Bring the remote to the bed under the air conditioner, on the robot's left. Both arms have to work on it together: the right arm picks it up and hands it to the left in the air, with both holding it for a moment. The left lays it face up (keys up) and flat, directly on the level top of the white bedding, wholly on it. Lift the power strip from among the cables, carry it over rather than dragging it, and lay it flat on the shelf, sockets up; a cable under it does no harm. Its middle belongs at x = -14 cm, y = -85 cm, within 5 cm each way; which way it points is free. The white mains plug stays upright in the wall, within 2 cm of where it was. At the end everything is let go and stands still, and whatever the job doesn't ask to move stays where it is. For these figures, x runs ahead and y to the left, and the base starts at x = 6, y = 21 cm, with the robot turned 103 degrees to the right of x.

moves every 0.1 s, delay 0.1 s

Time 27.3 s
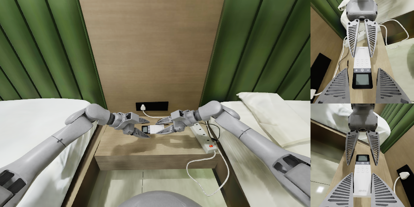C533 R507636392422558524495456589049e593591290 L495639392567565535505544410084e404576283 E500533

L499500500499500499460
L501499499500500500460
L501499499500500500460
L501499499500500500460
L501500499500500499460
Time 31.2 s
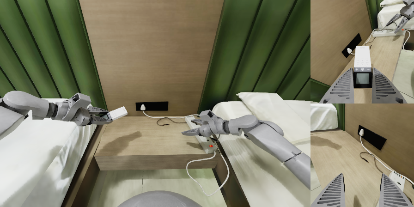C533 R557639400452561563568481571103e609594264 L440608385551562559555530422054e387564251 E500533

R533515505492523504500 L447491484494485495490
R533513505492523505500 L446494485494485495490e497492479
R532513505492523505500 L444495487494485495490e497490482
R529512505493521505500 L440500488494484496490
R525508506494519505500 L441501487494484495490
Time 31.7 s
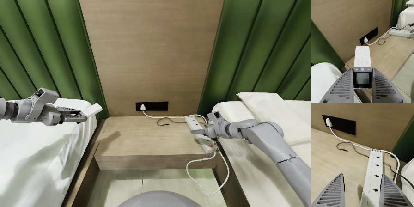C533 R576647404476568570592493538103e599600265 L410601379537564567577519439054e386561240 E500533

R518506505495514503500 L441503487495484495490
R510504504497509503500 L439505488495483495490
R506500503499504502500 L439506488494483495490e497489495
R502500500 L439505489495484496490e496486498
L438504489495484496490
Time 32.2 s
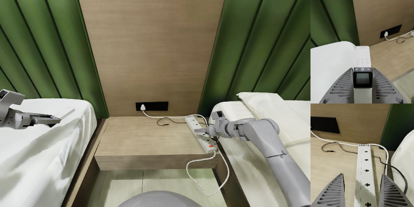C533 R583649406486571569598499521103e591602269 L375602372520568570594507467054e385558236 E500533

L439505489495483496490
L449512493496486497490
L458521495498489497490
L476525497499494498490
L490524500
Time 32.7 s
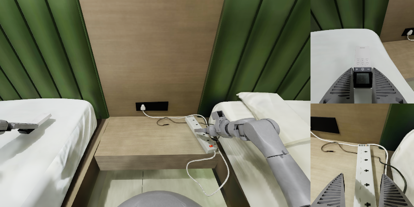C533 R584649406486571569598499521103e591602269 L352610368509572569599500487054e384555237 E500533

L498519501
Re507497501 L499515501
Re508497501 L501511502
R503500501 L501508502
L501503502
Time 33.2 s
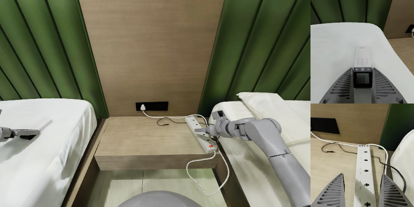C533 R584649406486571569598499521103e593601269 L350619367509572569599499488054e385559237 E500533

hold
L501499502
L501499502
L501499502
hold
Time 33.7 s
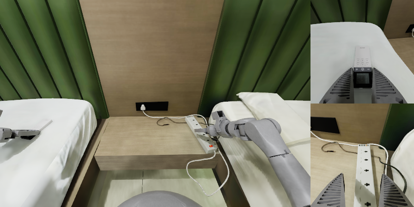C533 R584649406486571569598499521103e593601269 L350619368509572569599499488054e385559237 E500533

hold
hold
R499507505 L500500500500499500532
R498513511 L500500500500499500532
R500520519 L501500500500500500528
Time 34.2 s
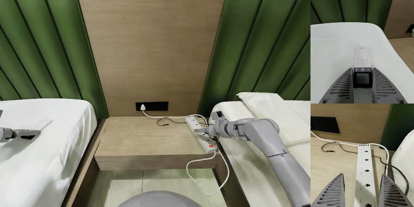C533 R583651407485571569598499521103e593601270 L350619368508572569599500489068e385559237 E500533

R499525525 L500499500500500500505
R499523523 L500494497
R499517519 L500488495
R499512514 L500478489
R498509511 L499471485
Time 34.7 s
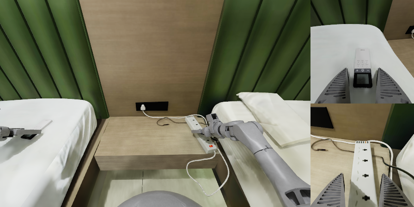C533 R583663417486571569598499521103e589600277 L350613366508571570599499489084e385558236 E500533

R498507508 L500469484
R498505506 L500470484
R498502504 L500478487
R499500502 L500486490
L501494495e498489496
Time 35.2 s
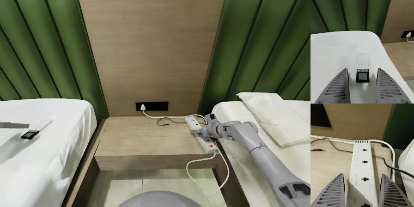C533 R583665420486571569598499521103e588599279 L349599360508571570599500489084e384552232 E500533

L501499498e499491498
L500503498
hold
hold
hold
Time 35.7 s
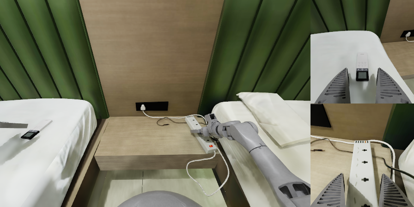C533 R583665420486571569598499521103e588599279 L350599359508572569599500489084e384550231 E500533

R499501500500500500460
R499500500500500500460
R500500500500500500460
R500500499499500500460
R500500499499500500460
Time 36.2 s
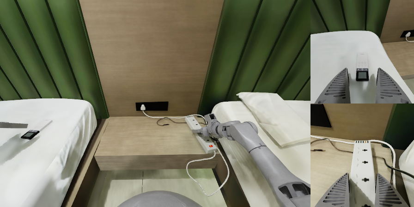C533 R582665420486571569598499521075e588599279 L350599359508572569599500489084e384550231 E500533

R500500500500500500460
hold
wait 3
R500491500
R500482500
R500463501
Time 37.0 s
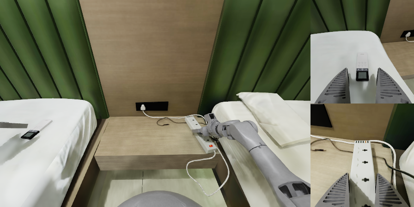C533 R581663419485572568598500522075e588598280 L350599359508572569599500489084e384550231 E500533

R501447502
R481446504501496500490
R462453504501491500490
R445473503501488500490
R439488504501487500490
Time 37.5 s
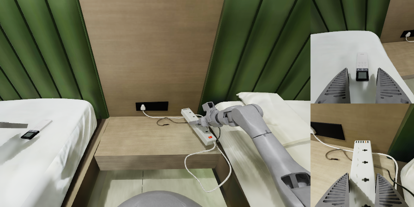C533 R571644419480572567596499529075e589596284 L350599359508572569599500489084e384550231 E500533

R435496502501486500490
R436494505501486500490
R436494505501486500490
R436493506502486501490
R435493506502486501490
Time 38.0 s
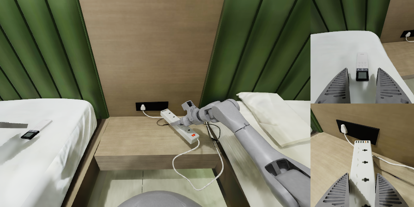C533 R534645417462572558583500555075e584593292 L350599359508572569599500489084e384550231 E500533

R435494506501486500490
R435496507501487501490
R436498507502487501490
R451515506502490501490
R466529506501493501490
